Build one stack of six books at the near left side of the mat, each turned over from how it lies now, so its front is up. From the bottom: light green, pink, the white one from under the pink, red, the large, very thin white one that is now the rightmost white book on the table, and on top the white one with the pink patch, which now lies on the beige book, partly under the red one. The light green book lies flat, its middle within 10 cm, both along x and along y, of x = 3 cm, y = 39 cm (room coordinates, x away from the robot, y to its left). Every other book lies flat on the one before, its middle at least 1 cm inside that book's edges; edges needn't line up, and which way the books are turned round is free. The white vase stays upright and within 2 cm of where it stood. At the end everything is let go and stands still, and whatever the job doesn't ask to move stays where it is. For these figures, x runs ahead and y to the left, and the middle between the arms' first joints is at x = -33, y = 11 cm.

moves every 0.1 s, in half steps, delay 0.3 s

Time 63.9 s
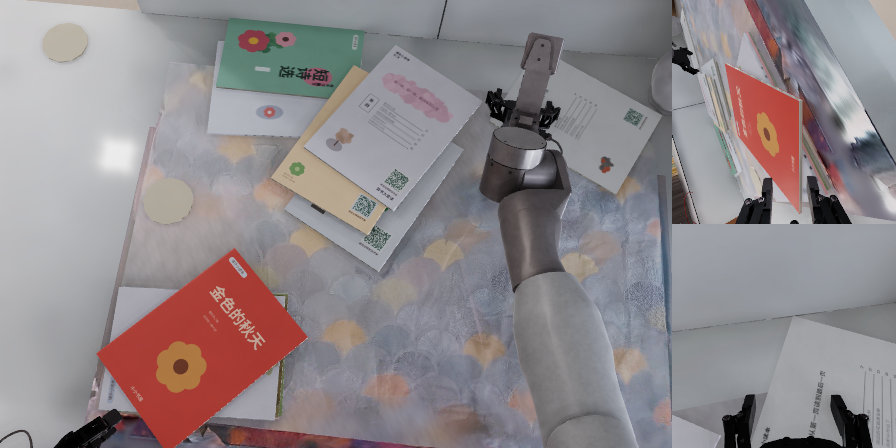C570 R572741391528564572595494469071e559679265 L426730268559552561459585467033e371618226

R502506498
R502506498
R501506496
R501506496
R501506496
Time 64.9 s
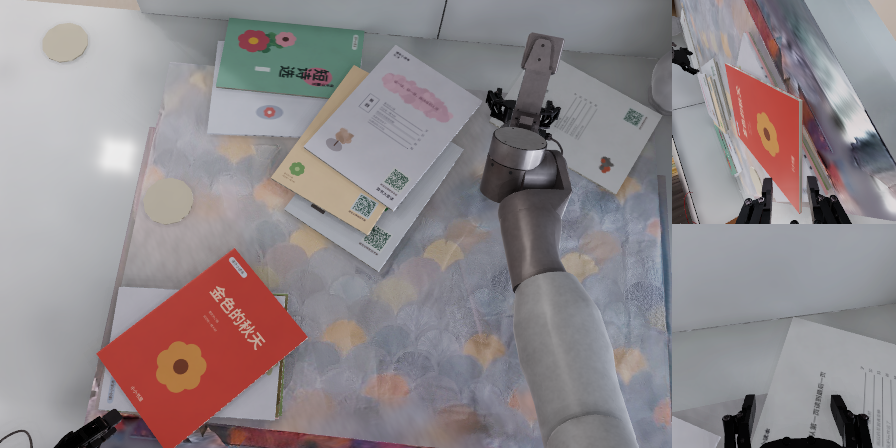C570 R572741392527564572595494469071e559679265 L426730268559552561459585467033e371618226

R502506498
R502506498
R501506496
R499506496
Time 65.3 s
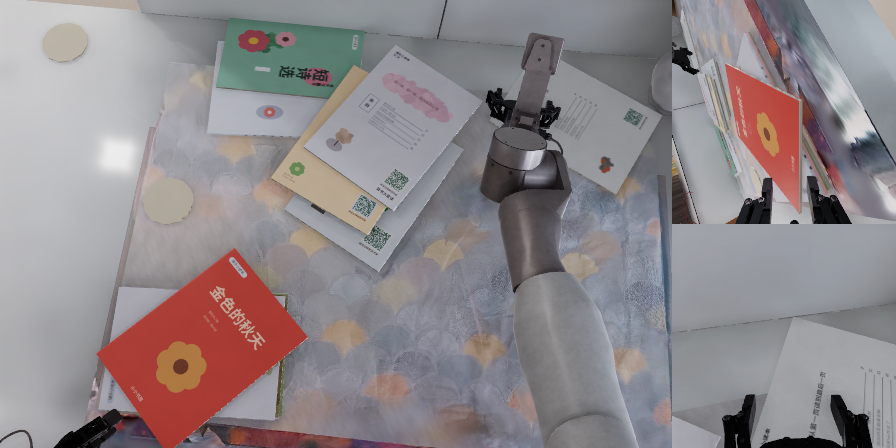C570 R572741392527563572595494469071e559679265 L426730268559552561459585467033e371618226

R501506496
R502506498
R502506498
R505506493
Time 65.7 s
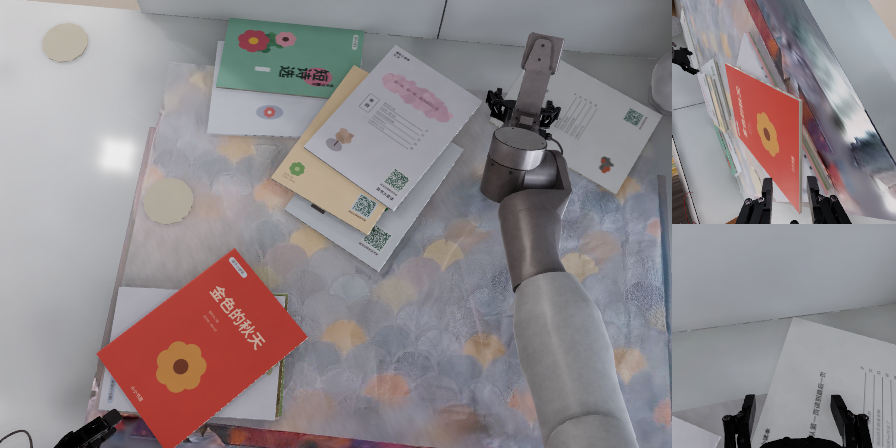C570 R572741392527563572595494469071e559679265 L426730268559552561459585467033e371618226

R511506490
R512506482
R513506476
R514506468
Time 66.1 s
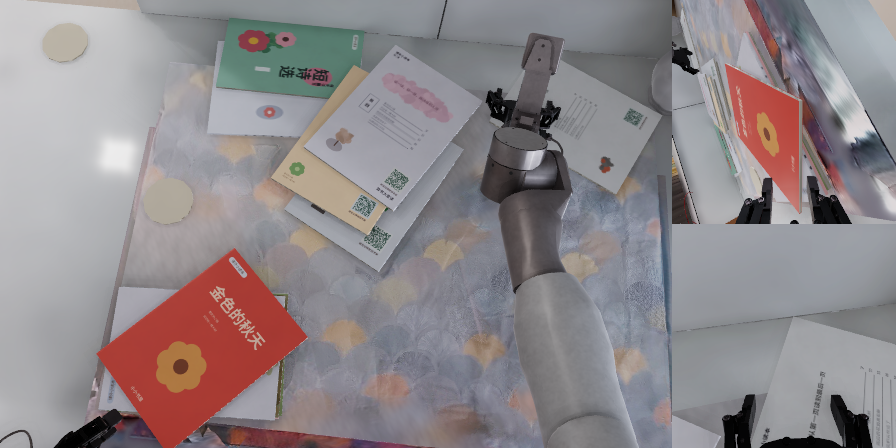C570 R572741391527564572595494469071e560680264 L426730268559552561459585467033e371618226

R513506464
R515506460
R515506458
R517506457e529530460
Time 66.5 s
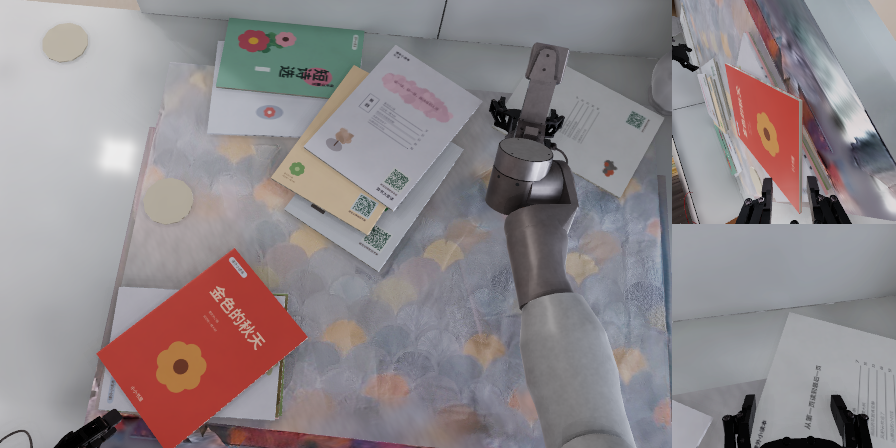C570 R574741386527564572595494470071e563687258 L426730268559552561459585467033e371618226

R517506457e529526462
R517508457
R515508460
R511508474
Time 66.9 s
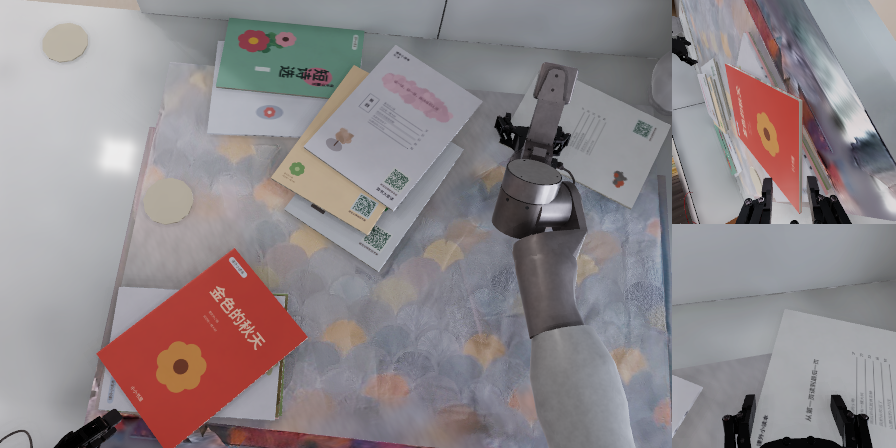C570 R575740378527564572595495469071e567693251 L426730268559553561459585467033e371618226

R508506487
R507506493
R507506495
R507506495
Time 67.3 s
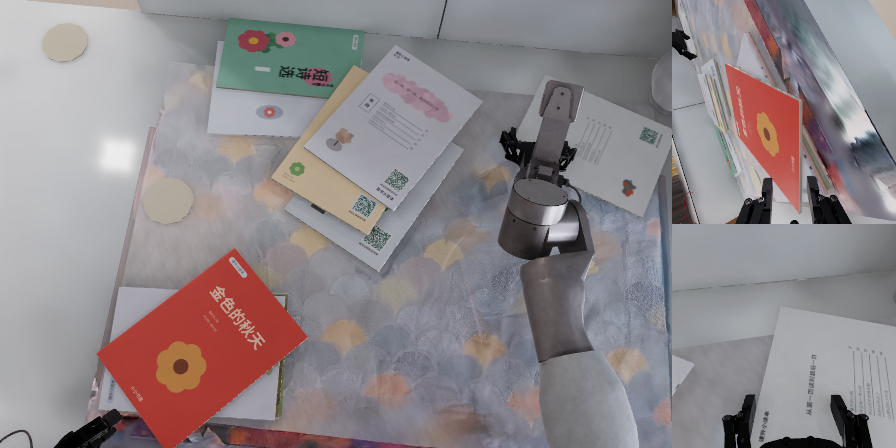C570 R576740374527563573595495469071e569696246 L426730268559553561459585467033e371618226

R507506495
R507506495
R507506495
R507506495
R507506495
R507506495
R507506495
R507506495
R510506483498506500500
R512506470498510500500
R510508456498514500500
R511506448498516502500
R510506440498516502500
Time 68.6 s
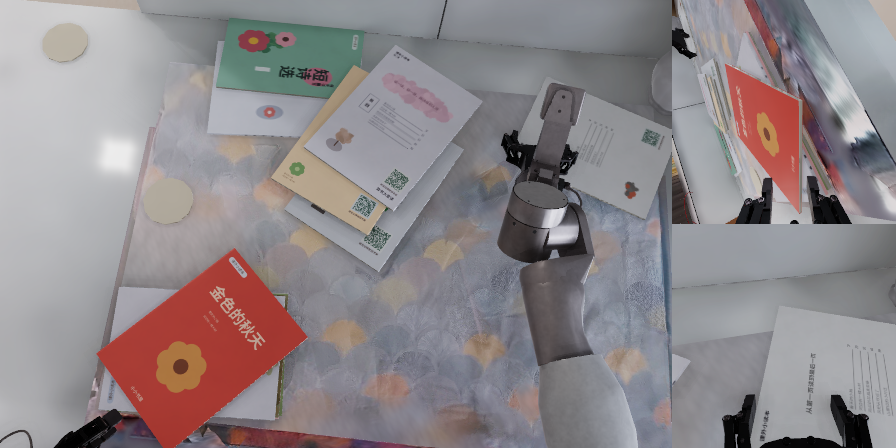C570 R577741372529563572594494467071e569697244 L426730268559553561459585467033e371618226

R511506434498518502500
R511508434500518502500
R511508434500520502500
R512508436498518502500
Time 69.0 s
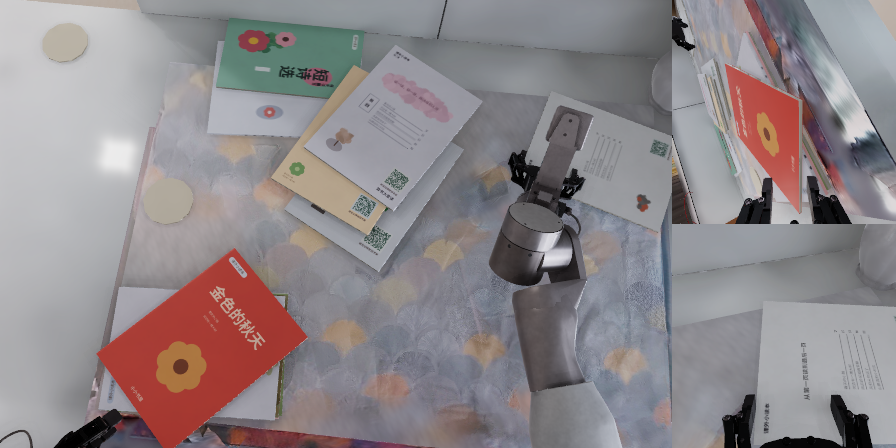C570 R579741361536564568590494457071e567701237 L426730268559553561459585467033e371618226

R508508440498516502500
R507508465498510500500e501506480
R500500500500500500500
R500500500500500500500
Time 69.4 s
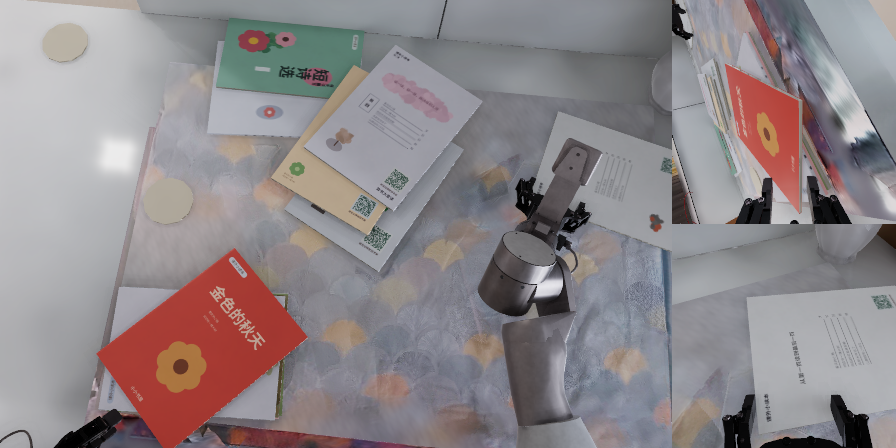C570 R581740351543564564585494448071e563705229 L426730268559553561459585467033e371618226

R501500496
R501500494
hold
hold
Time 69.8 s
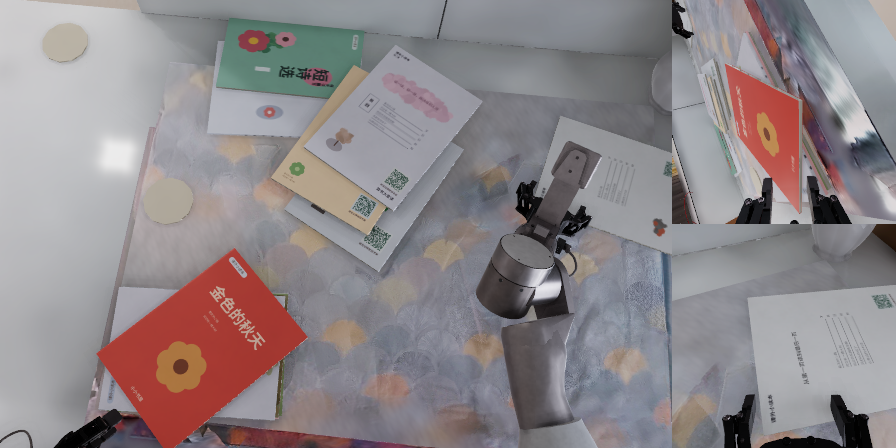C570 R581741349545564563584494446071e564705228 L426730268559553561459585467033e371618226

R514480512
R526460525500498502500
R557462553504492501500
R583470576506488501500
R601482579504490499500
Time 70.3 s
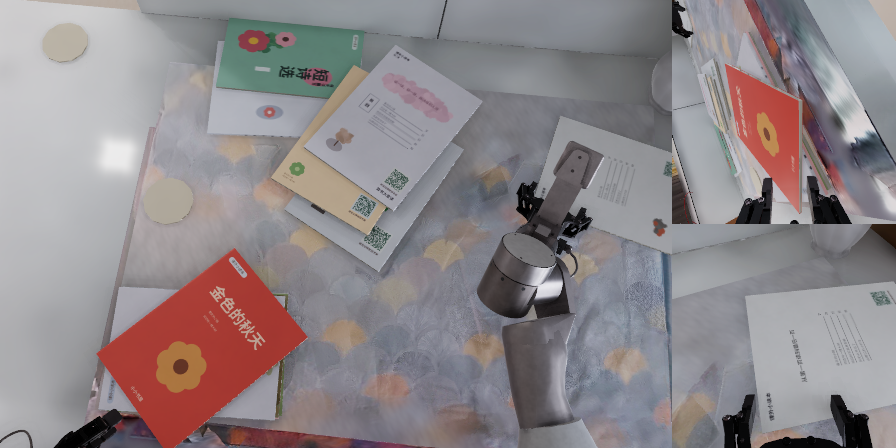C570 R582740349544565562584494446071e565705229 L426730268559553561459585467033e371618226

R602480583504490501500
R600482586504488501500
R600480586506488501500
R583488566506492499500
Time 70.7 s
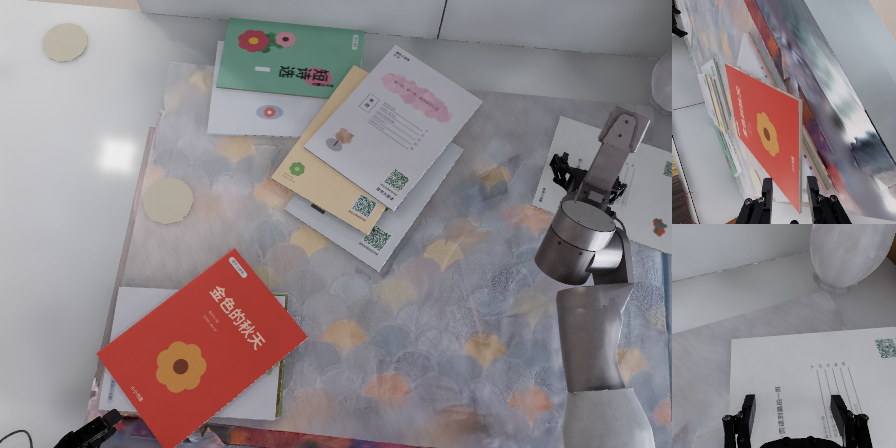C570 R596739362536566566589498454071e575699238 L426730268559553561459585467033e371618226

R565496550504496497500
R532496528
R514486514
R503484510
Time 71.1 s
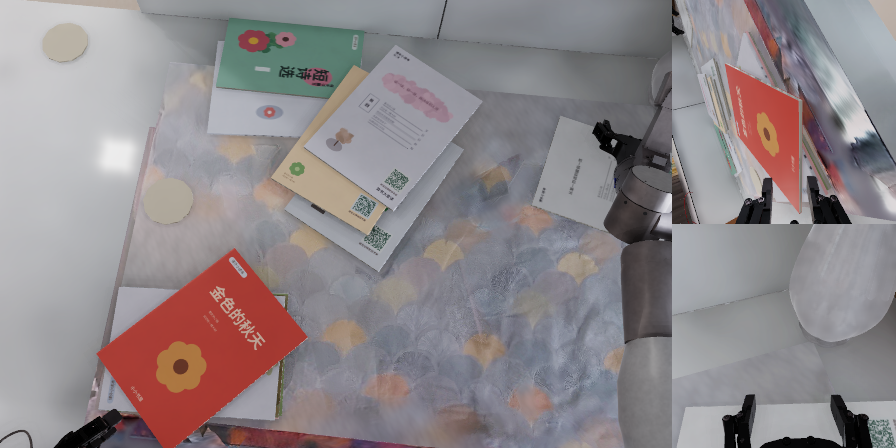C570 R612740376529565570592501461071e584688249 L426730268559553561459585467033e371618226

R501486508
R501484508
R501484508
R501488508
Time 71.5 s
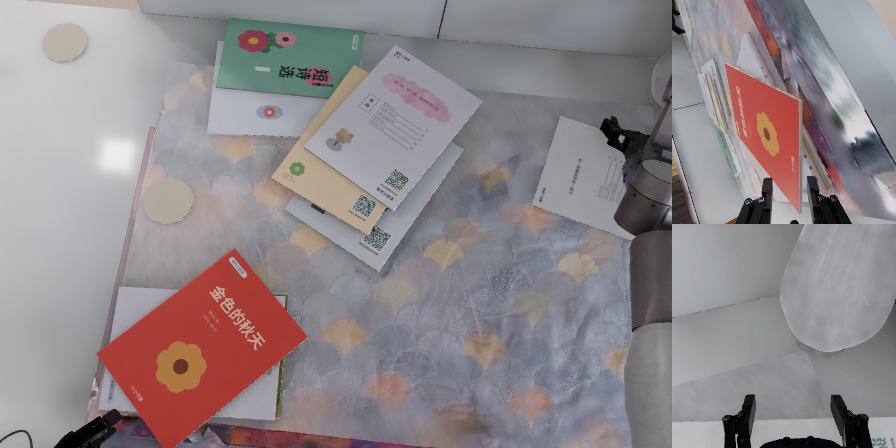C570 R615740378529566570592501462071e584685252 L426730268559553561459585467033e371618226

R503494504
hold
hold
hold
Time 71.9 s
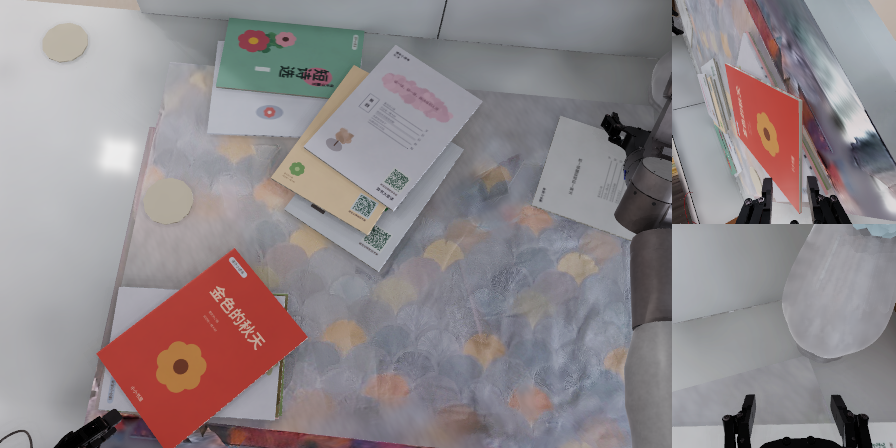C570 R615739379529565571592501462071e584685252 L426730268559553561459585467033e371618226

R498508498
R497516496
R495518495
R495512493
R494506489
R494502487
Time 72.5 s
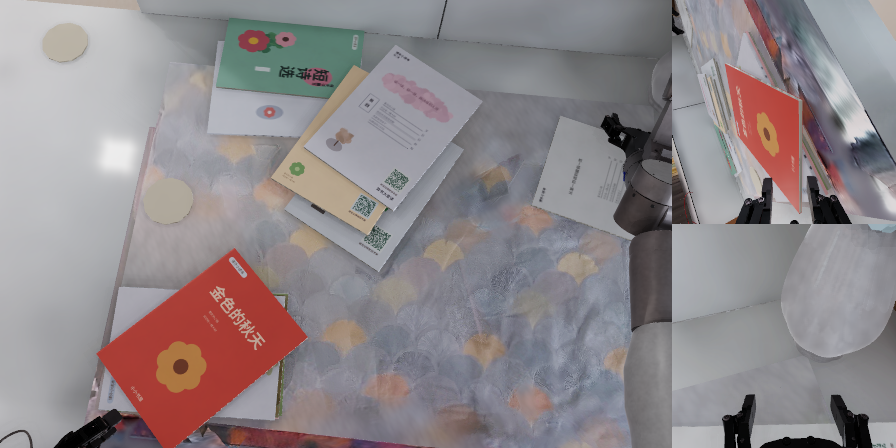C570 R615740378529564571592500462071e584686252 L426730268559553561459585467033e371618226

R491504479
R486504472498504500500
R481506460498508500500
R472508455498510502500
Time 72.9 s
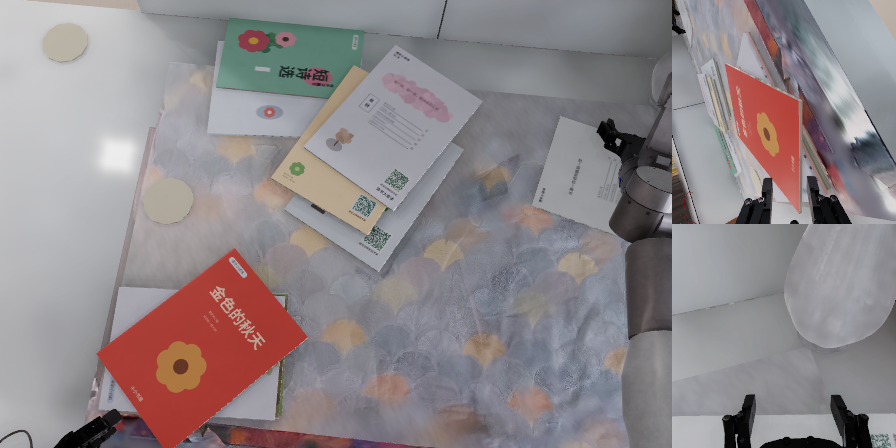C570 R613740376529564571593500462071e584688249 L426730268559553561459585467033e371618226

R463508450500510502500
R461508447500510502500
R458508445498510502500
R456508443498512502500
